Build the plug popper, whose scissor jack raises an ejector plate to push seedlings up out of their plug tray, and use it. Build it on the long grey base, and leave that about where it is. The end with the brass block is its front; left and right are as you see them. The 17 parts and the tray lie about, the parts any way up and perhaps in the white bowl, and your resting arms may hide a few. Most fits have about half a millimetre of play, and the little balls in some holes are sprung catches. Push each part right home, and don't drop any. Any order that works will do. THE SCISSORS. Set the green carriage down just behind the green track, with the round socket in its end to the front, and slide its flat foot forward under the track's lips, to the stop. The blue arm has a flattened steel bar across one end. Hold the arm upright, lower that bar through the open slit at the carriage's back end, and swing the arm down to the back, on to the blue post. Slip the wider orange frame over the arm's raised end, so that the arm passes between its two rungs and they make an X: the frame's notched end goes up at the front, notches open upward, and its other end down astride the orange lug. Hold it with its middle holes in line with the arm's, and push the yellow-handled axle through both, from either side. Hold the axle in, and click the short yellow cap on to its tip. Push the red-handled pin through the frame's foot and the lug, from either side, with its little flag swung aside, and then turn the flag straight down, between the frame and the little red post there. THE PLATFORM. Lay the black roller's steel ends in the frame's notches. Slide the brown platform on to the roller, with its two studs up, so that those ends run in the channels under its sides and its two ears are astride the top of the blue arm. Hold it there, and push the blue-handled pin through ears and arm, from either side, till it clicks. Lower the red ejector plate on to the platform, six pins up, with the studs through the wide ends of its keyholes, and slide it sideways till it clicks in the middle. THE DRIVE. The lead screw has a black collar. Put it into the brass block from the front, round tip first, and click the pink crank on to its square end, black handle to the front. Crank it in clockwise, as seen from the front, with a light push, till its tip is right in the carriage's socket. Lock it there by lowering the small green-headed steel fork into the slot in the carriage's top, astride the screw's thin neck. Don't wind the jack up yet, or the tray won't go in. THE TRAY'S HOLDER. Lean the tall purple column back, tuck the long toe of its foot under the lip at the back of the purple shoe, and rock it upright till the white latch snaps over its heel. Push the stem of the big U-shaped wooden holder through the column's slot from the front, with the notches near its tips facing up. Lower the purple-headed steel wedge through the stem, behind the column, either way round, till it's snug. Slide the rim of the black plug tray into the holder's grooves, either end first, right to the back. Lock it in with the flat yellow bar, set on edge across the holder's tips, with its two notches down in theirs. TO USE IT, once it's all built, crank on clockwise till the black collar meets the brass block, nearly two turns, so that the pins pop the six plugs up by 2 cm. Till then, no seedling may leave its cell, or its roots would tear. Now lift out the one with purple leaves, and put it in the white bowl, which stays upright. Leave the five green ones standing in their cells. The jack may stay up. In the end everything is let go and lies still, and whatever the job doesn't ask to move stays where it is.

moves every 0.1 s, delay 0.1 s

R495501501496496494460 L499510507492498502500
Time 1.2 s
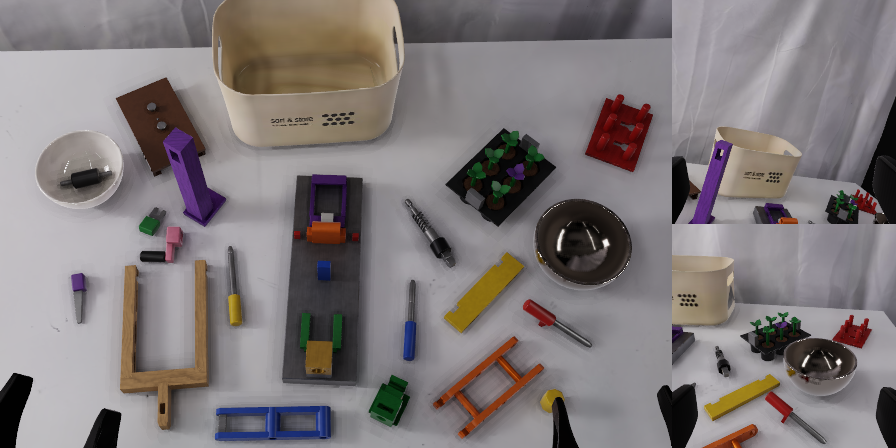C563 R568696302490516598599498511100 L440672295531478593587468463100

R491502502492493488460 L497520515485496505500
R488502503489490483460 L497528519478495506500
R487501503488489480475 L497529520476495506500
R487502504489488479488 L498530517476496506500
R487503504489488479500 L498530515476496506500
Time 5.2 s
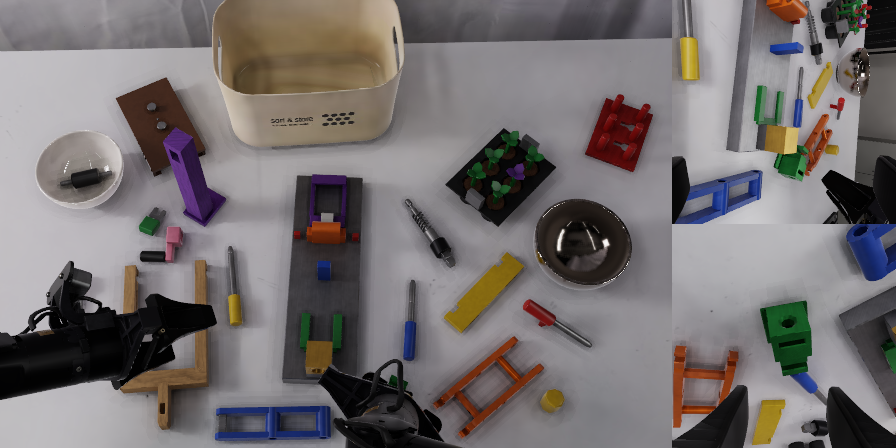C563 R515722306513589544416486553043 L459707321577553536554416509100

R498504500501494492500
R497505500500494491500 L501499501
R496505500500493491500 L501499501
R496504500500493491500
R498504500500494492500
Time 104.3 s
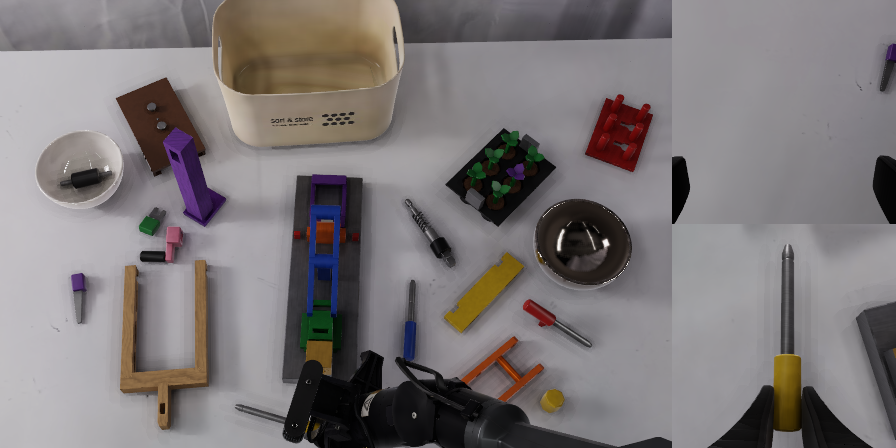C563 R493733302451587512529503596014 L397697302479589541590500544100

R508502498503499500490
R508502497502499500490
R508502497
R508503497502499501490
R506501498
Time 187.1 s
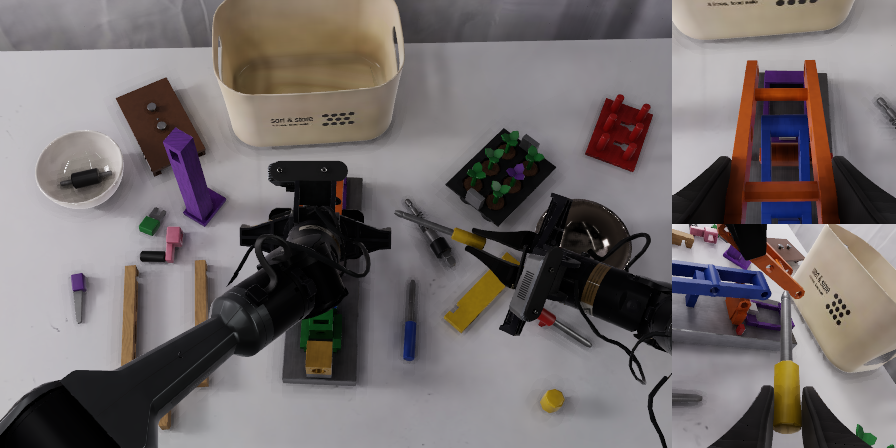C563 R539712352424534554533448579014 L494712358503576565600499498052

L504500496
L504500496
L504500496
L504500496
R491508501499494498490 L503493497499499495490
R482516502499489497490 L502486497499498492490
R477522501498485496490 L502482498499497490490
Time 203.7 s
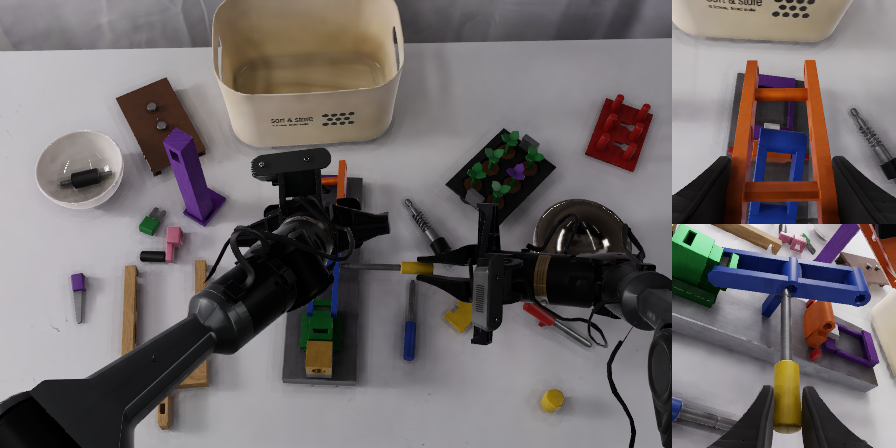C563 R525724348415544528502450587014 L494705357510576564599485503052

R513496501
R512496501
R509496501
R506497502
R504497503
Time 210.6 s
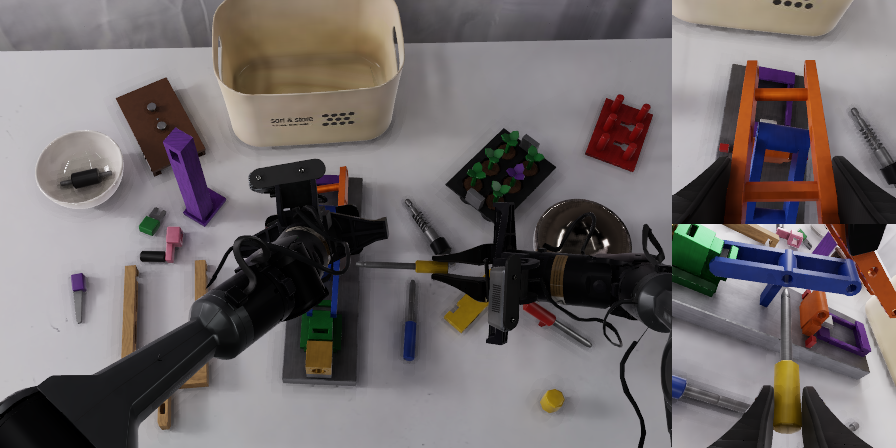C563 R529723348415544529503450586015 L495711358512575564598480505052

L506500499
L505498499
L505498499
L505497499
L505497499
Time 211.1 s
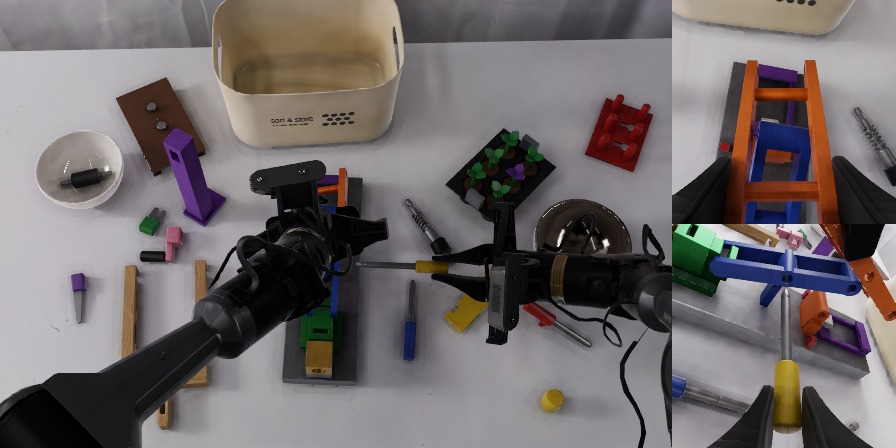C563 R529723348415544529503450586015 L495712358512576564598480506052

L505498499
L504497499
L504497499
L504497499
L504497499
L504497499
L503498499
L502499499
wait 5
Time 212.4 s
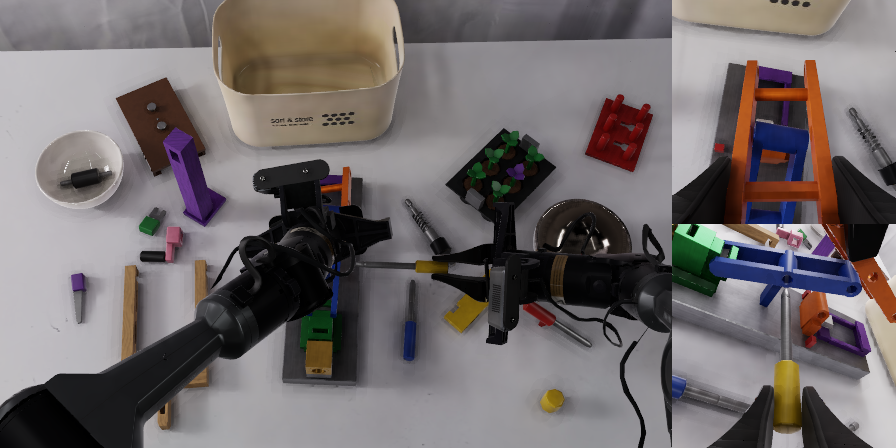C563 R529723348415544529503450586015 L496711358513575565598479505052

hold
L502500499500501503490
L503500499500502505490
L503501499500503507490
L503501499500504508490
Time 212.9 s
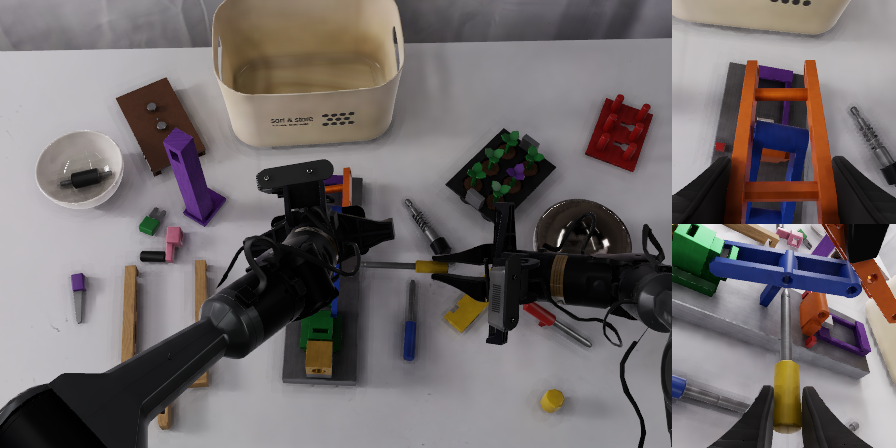C563 R529723348415544529503450586015 L496711358510576564598482505052

L502501499501504508490
L502501499501504508490
L502501498501504508490
L502502498501504509490
L502502498501505509490
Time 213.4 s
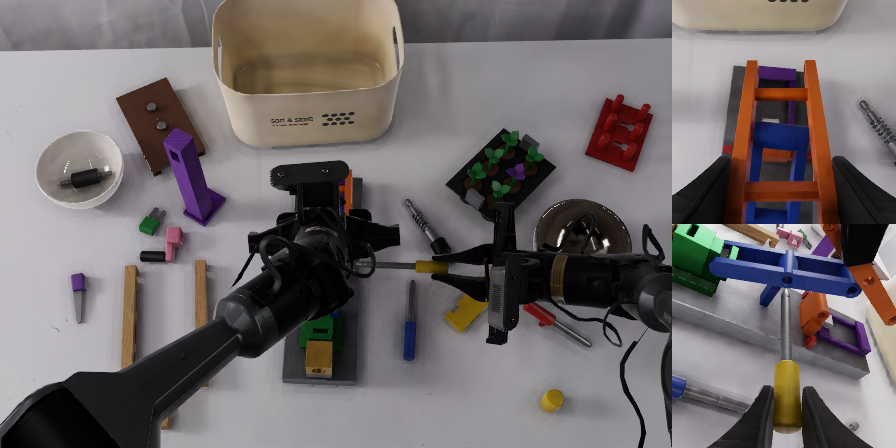C563 R529723348415544529503450586015 L497711358505577564600492501052

L502503498501505509490
L502503499500504506490
L502502499500502504490
L501501499
L501501499
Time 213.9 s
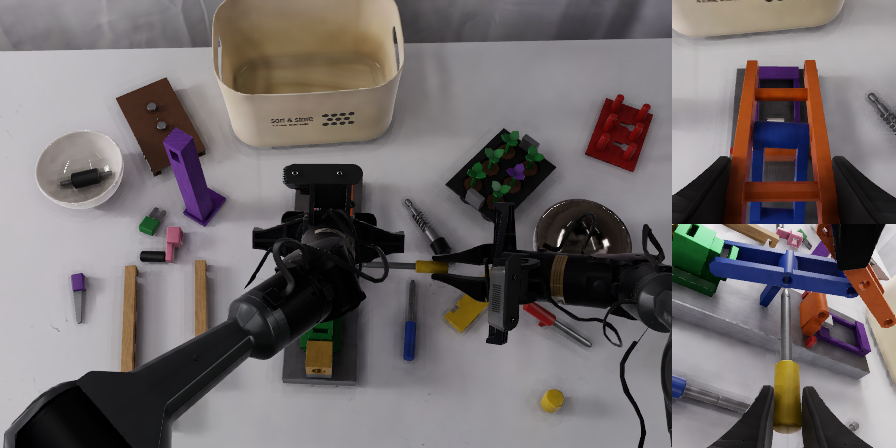C563 R529723348415544529503450586015 L497712357501577564600501498052

L501501499
L502501499
L501501499
L501501499
L501501499
L501501499
L501501499
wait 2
L500503499
L499504499
L498507499500500499490
L497509499
L497508499
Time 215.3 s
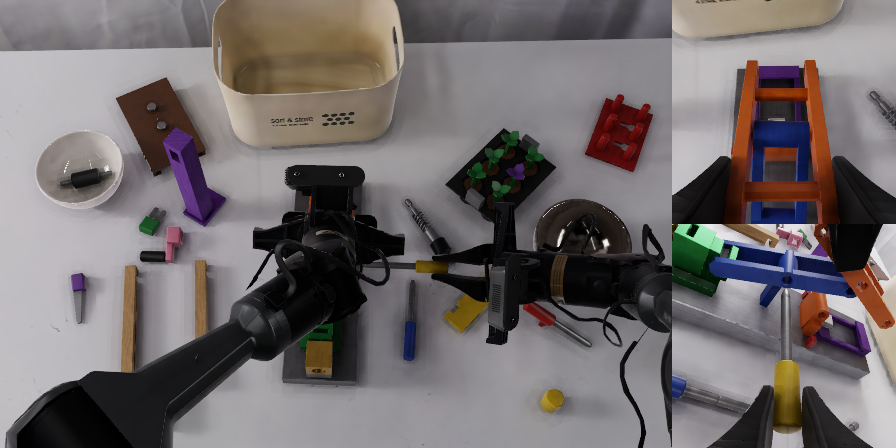C563 R529723348415544529503450586015 L497712357501576565600502496052

L497506499
L498505500499499498490
L498504500499499498490
L498503500499498498490
L498503500499498498490
L498503500499498498490
L498503500499498498490
L498503500499499498490
L498503500
L498503500
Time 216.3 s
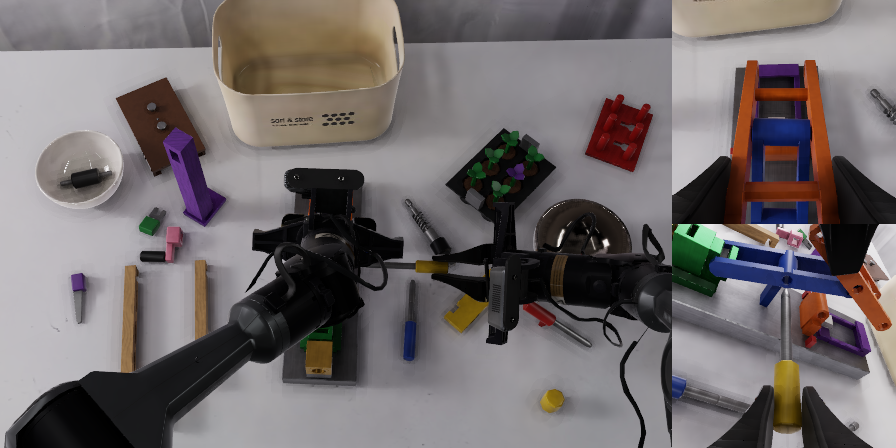C563 R529723348415544529503450586015 L497713357501576565600502495052

L498503500
L498502500
L498502500
L499502499
L499502499
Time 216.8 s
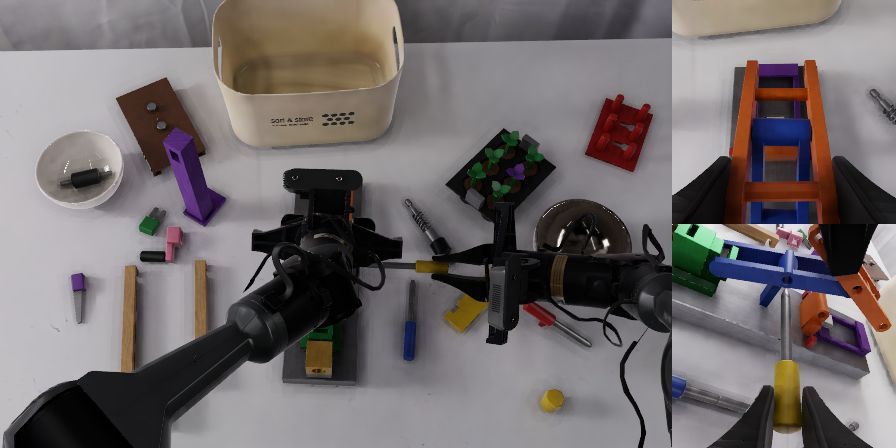C563 R529723348415544529503450586015 L497713357502576565600501495052

L499501499
L498501499
L498501499
L498501499
L498502500
L498501500
L498501499
L497505498499498499490
L495508496
L494510492
L495511488
L495511487498499501490
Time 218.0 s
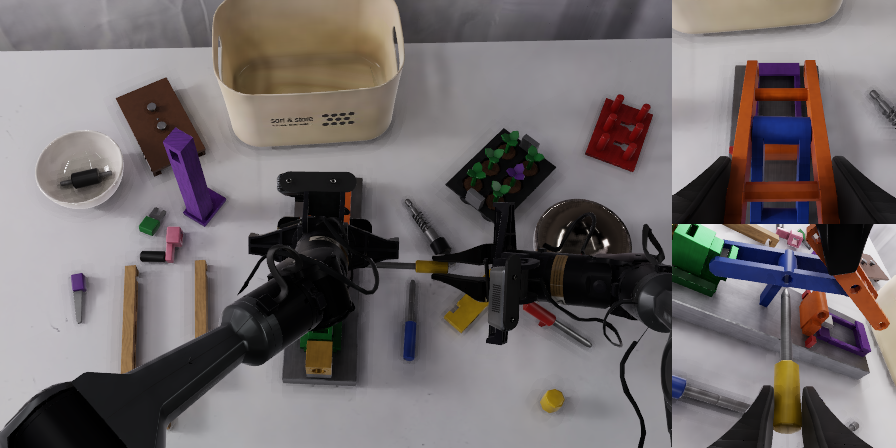C563 R529723348415544529503450586015 L496715356503576565600499497052

L499504491
L500497496
L500494496
L500495495
L500496494
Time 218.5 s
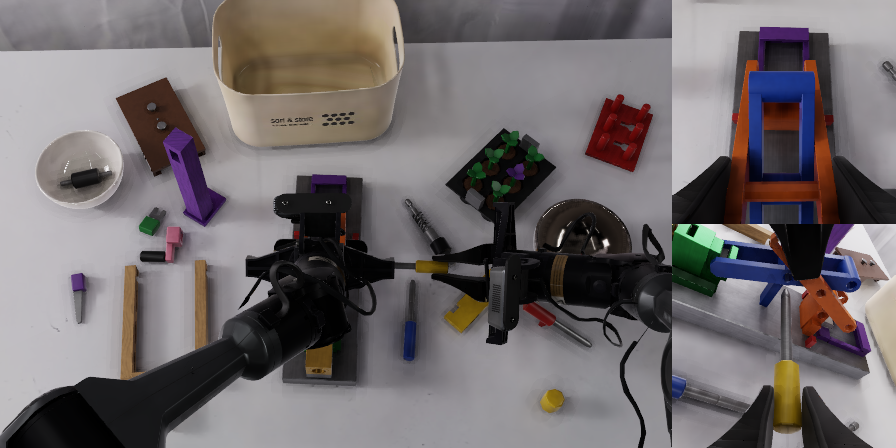C563 R529723348415544529503450586015 L495719352502578563600499498052

L500496496
L500496498
L500497499
L500497499
L500497500
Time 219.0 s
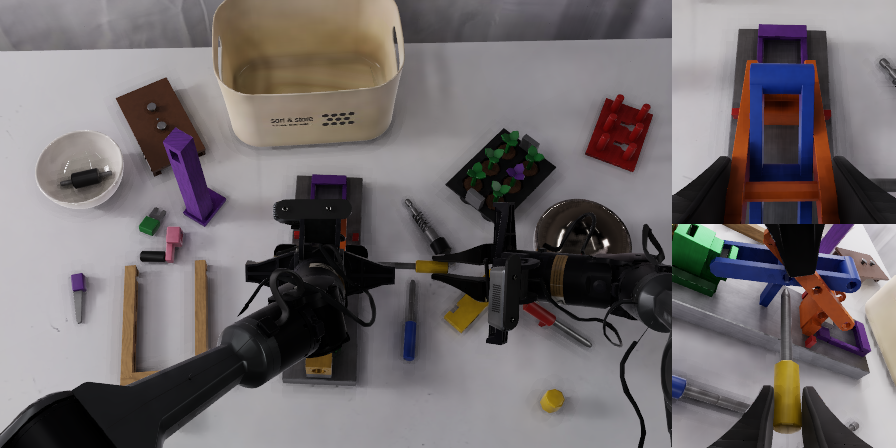C563 R529723348415544529503450586015 L495719351502577563600499498052

L499496501
L499495502
L499495502
L499495502
L499495502
L500495502
L500495502
L499495502
L499495502
L499495502
L500494502
L500494502
L500495502
L499495502
L499495502
L499495502
L499495502
L499496502
L499496502
L499497502
L499497502
L499497502
L499497502
L499497502
L499497502
L500498500
L500499498
L500499497500498500490
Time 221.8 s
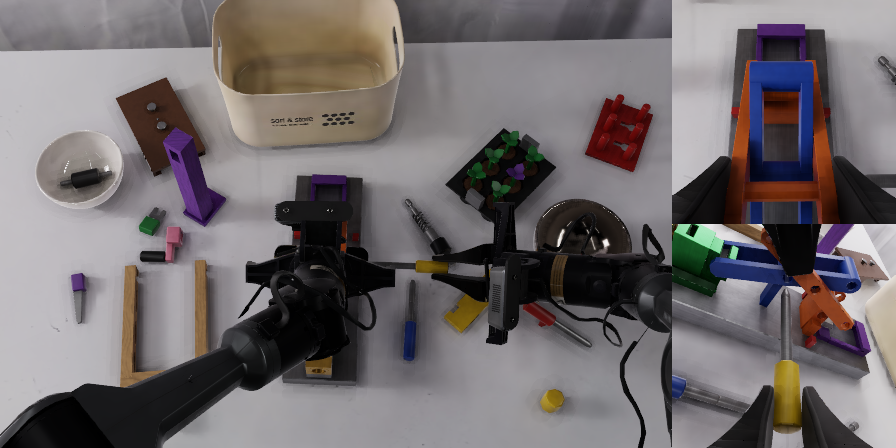C563 R529723348415544529503450586015 L495719350503577564600499497052

L501500496500496500490
L500501496500497500490
L500501496
L500502497500502500490
L499503496500505500490
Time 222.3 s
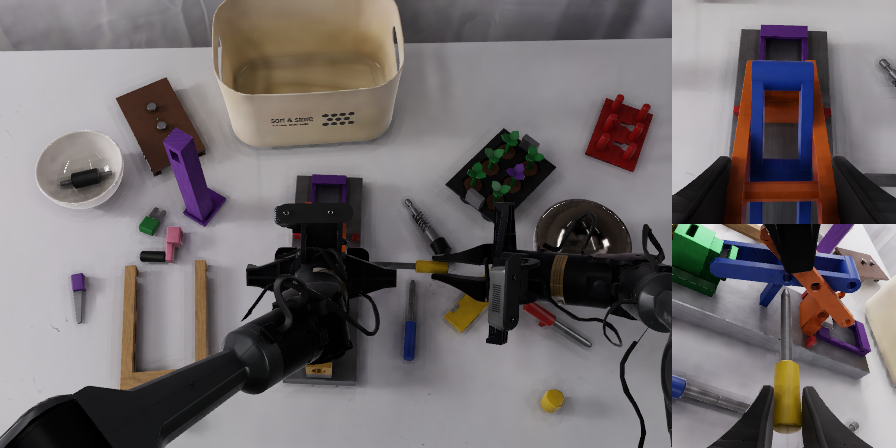C563 R529723348415544529503450586015 L495718350501576565600499499052

L500503496499505500490
L500503497499505500490
L501503497499501500490
L502503496499498500490
L502503496499496500490
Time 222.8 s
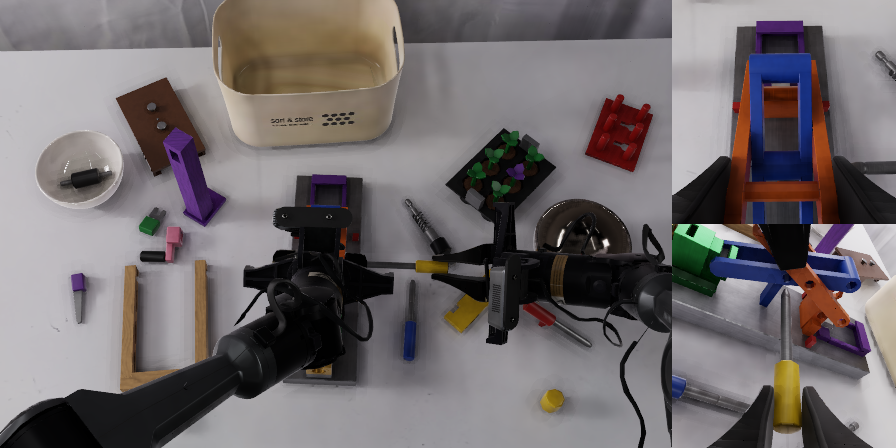C563 R529723348415544529503450586015 L495718349503576564600500495052

L501503496499494500490
L502503497500496500490
L501504497500499500490
L500506496
L500507493499502500490
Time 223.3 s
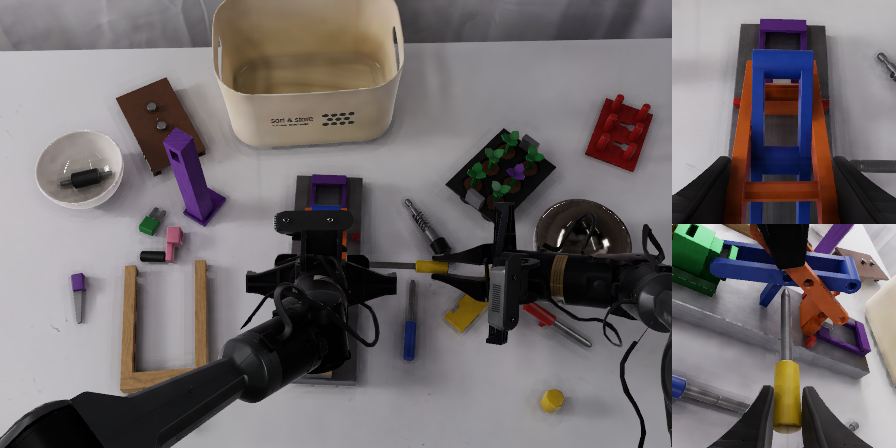C563 R529723348415544529503450586015 L495718348501576565600499499052

L499507493
L499506494
L499503497
L500502498
L500502499
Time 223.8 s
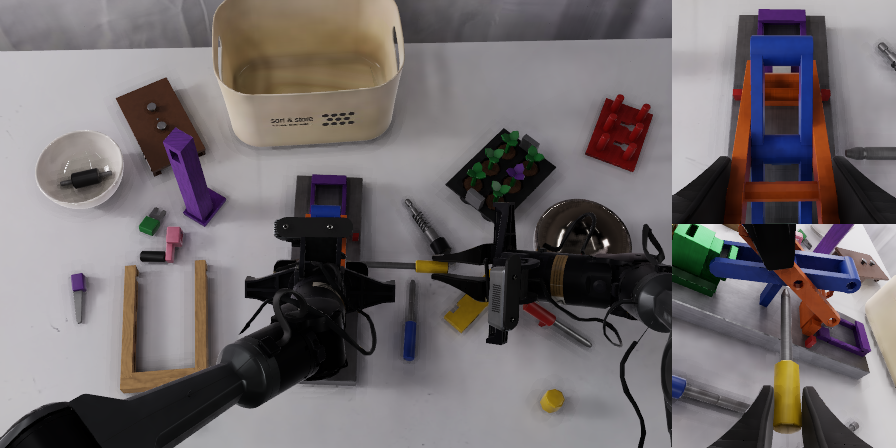C563 R529723348415544529503450586015 L495720346502577564600500497052

L500502499
L500502499
L500502499
L500502499
L500502499
L500502499
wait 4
L499502497
L499503494
L499503493
L500500496
L500500498
hold
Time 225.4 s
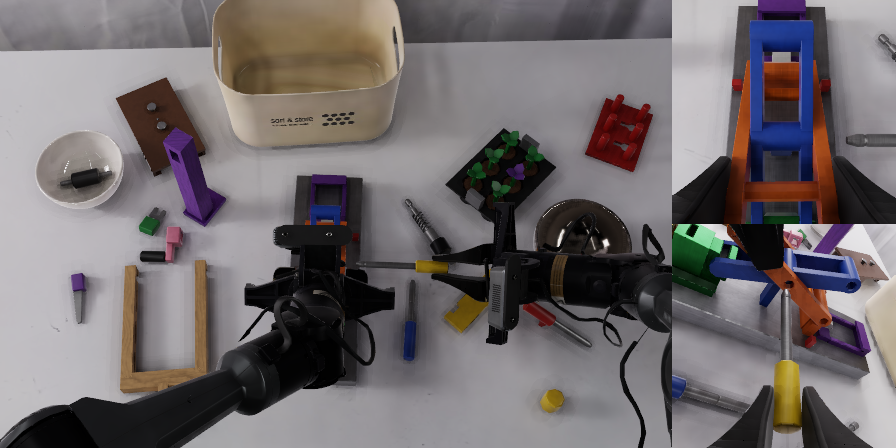C563 R529723348415544529503449586015 L495721345502577564600499497052

hold
R498499499505500500490
R497497499510500500490
R495499500509500500490
R492502500505499500490
R491504501
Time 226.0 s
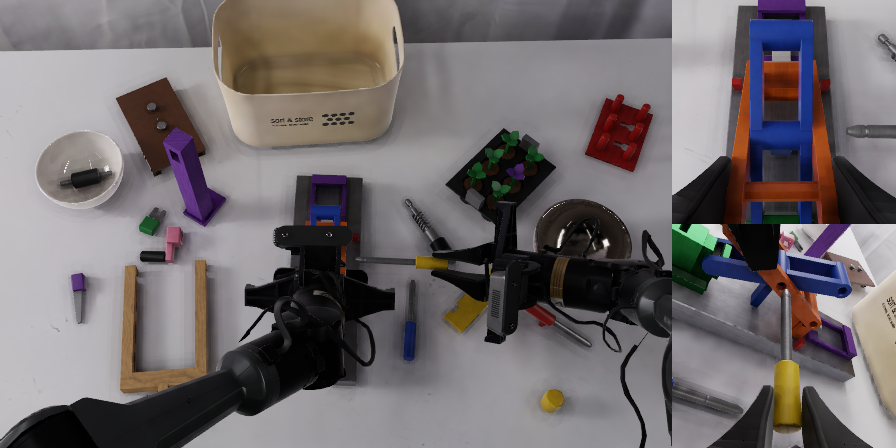C563 R529722349415541533504442582015 L495721344502577564600499497052

R490507501
R493508501
R496507501
R497506500
R498505500
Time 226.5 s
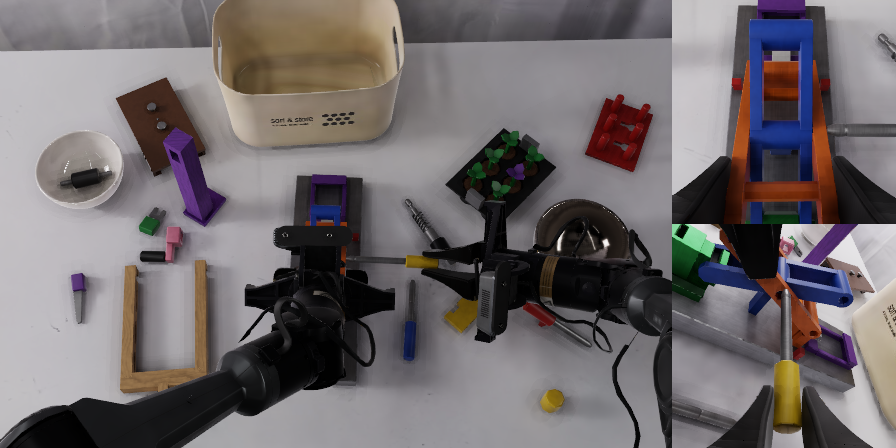C563 R526722350415541533504442581015 L495721344502577564600499497052

R499505500
R499505499
R499505499
R498506499
R498506499
R498505499
R499505499
R499505499
R499505499
R498505499
R498505499
R499505499
R499504499
R499504499
R499504499
R499504499
R499504499
R499504499
R499503499
R499502500
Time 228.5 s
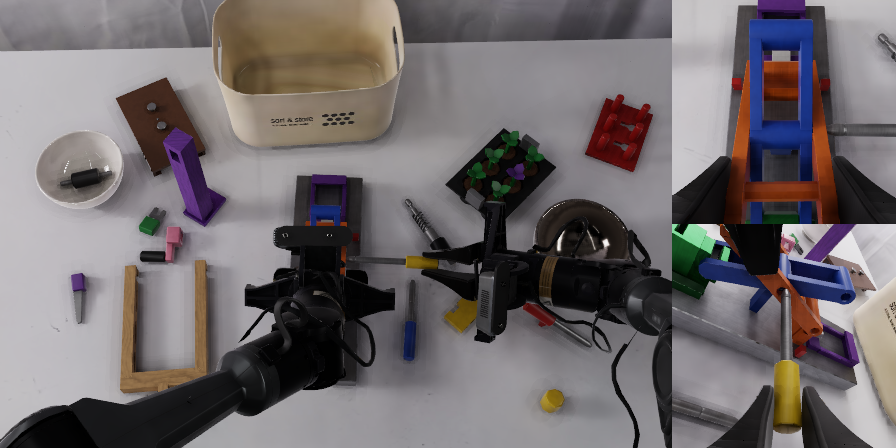C563 R526723350415541533504442581015 L495721344502577564600499497052

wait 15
R499501499
R498501498
R495501499
R493501499
R491500499
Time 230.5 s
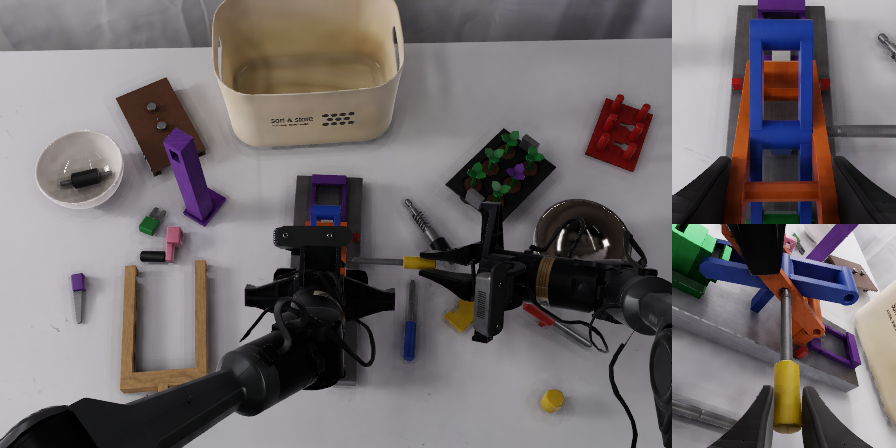C563 R525723350415541533503442581015 L495721344502577564600499497052

R491500499
R492500500
R493500500
R496500500
hold
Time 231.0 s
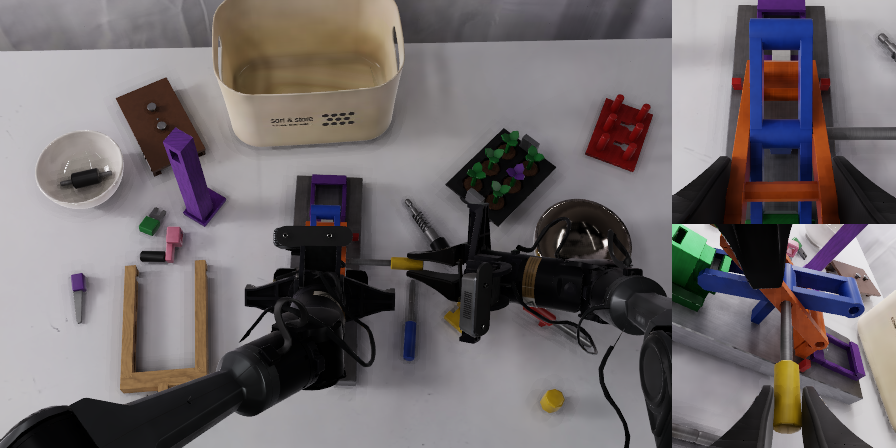C563 R522723350415541532503442581015 L495721344502577564600499497052

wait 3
R492500500
R486500500
R486500501
R487499502
R489499502
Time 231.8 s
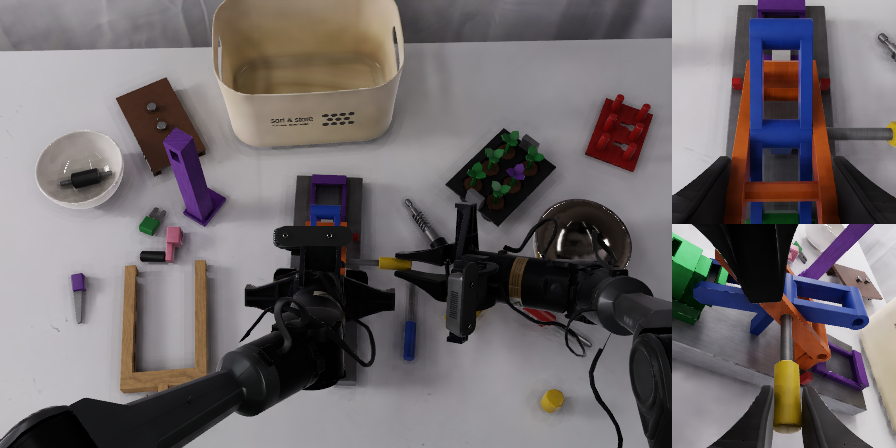C563 R518723350415541533503442582015 L495721344502577564600499497052

R490499502
R492500502
R492500501
R492499502
R491499502
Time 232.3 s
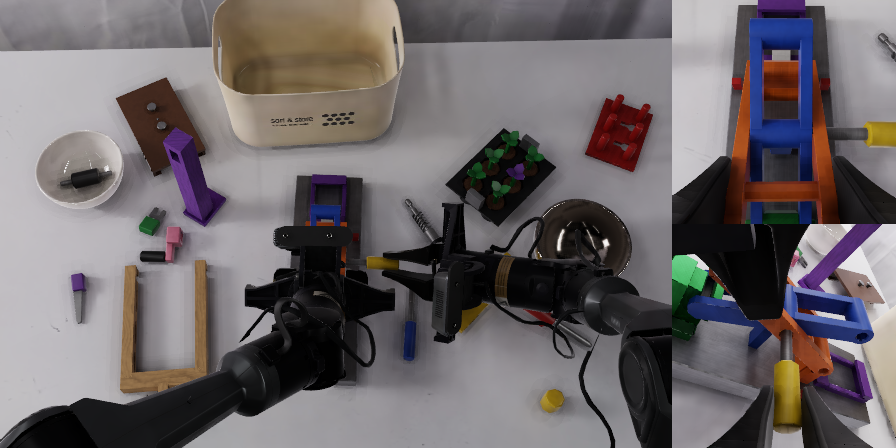C563 R514723350415541533503442582015 L495721344502577564600499497052

R494499501
R497500501
hold
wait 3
R495500501
R491499502499500501490
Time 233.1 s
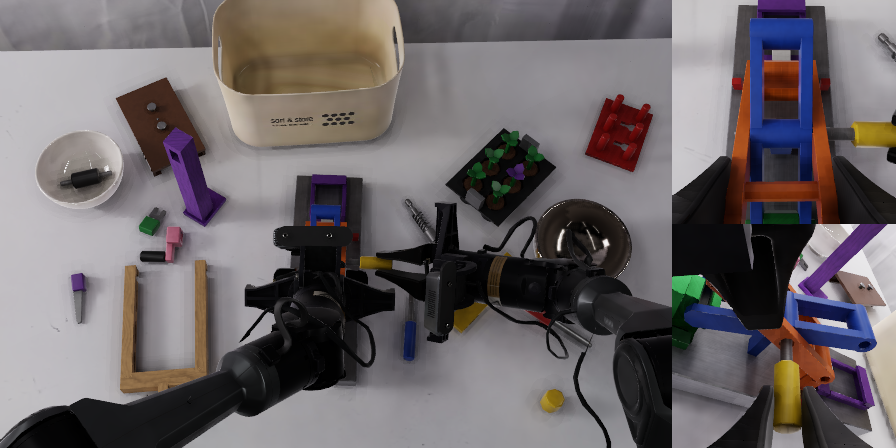C563 R512723350415542533503442582015 L495721344502577564600499497052

R490499501
R490499501
R491499501
R491499501
R492499501
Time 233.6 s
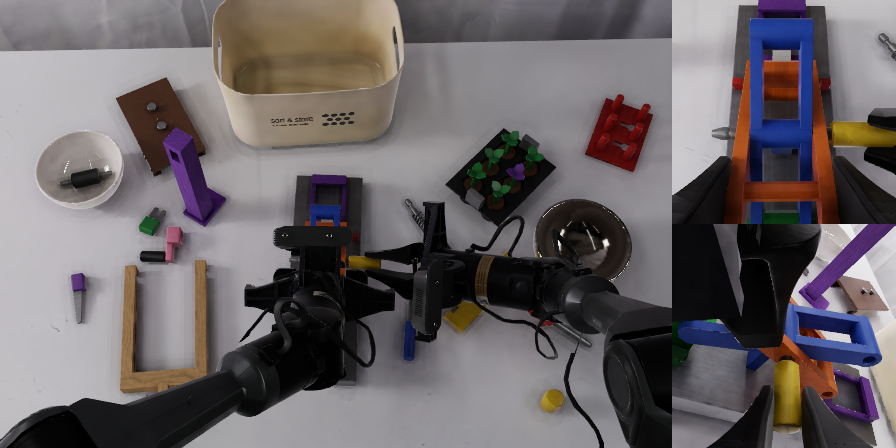C563 R509723350415541532503443582014 L495721344502577564600500497052

R495499501
R496499501
R496499501
R496499501
R496499501
R496499501
R498499500
R499499500
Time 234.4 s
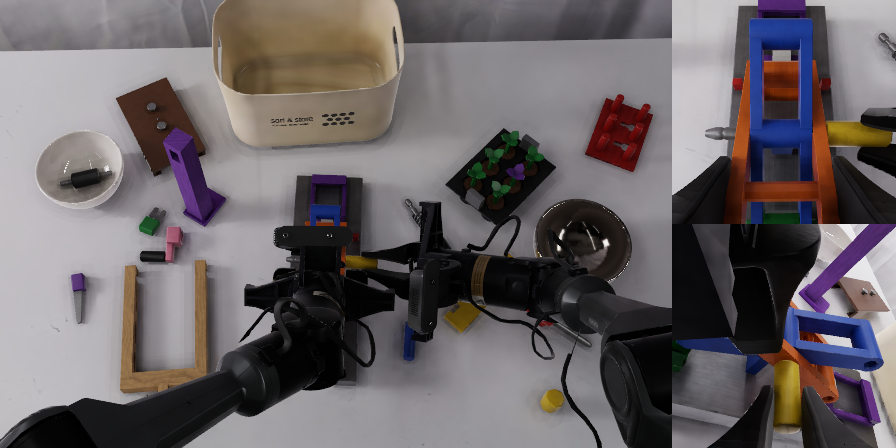C563 R508723350415541532504443582014 L495721344502577564600500497052

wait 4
L500500501500500499514
L500500501500500499509
L500500500500500499507
hold
hold
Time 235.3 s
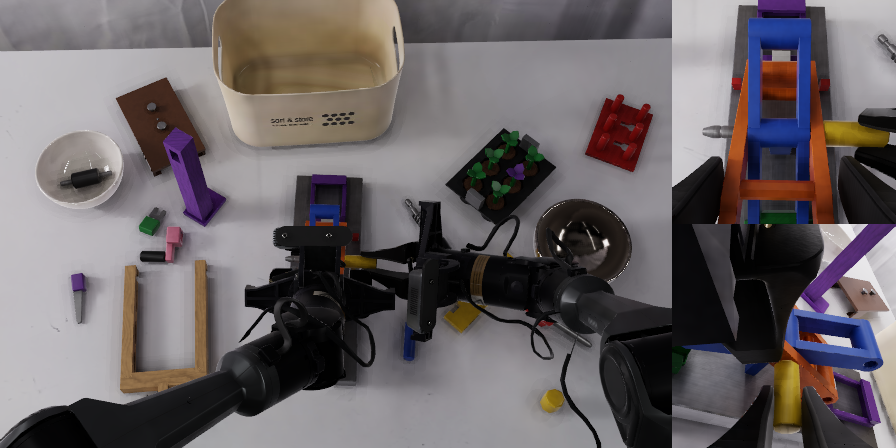C563 R508723350415541533504443582014 L495721344502577564600499498061

hold
hold
hold
hold
hold
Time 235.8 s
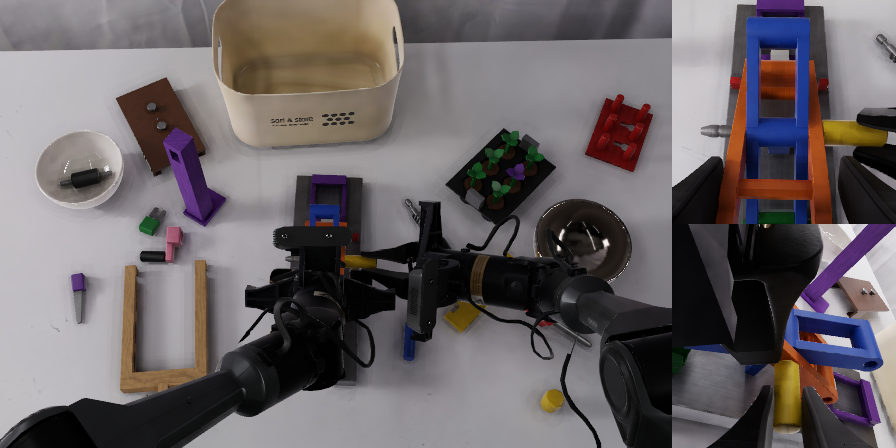C563 R508723350415541533504443582014 L495721344503577564600498497061

hold
L497486489
L494472477
L496470466501503501500
L499477459502505501500
L501486458502507501500
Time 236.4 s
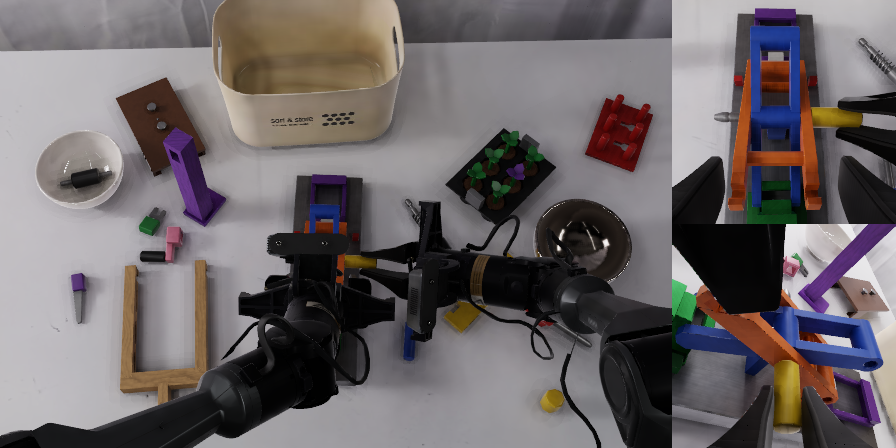C563 R508723350415541533504443582014 L495712337506575565600497494061

L505491459503508501500
L509493460504508500500
L512494460504508500500
L519498464504508500500
L524502468505508500500
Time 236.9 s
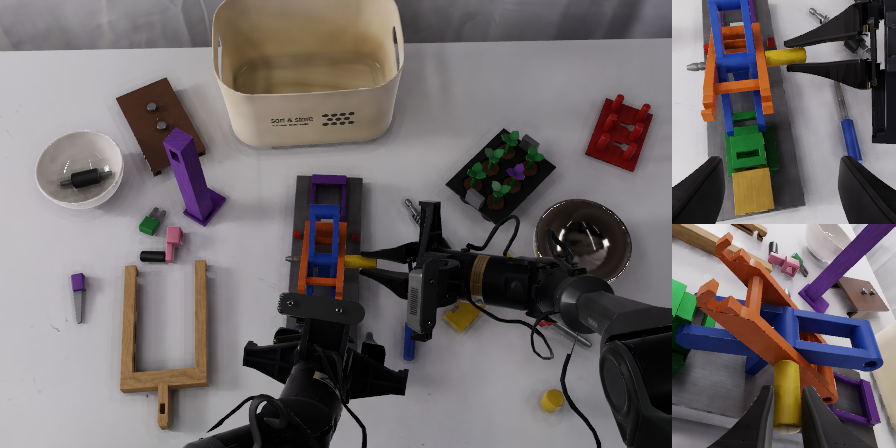C563 R508723350415541533504443582014 L500709320516573567598497480061

L528505471505508499500
L531510475505508500500
L533515478504508501500
L535516481504508501500
L526509488503505500500
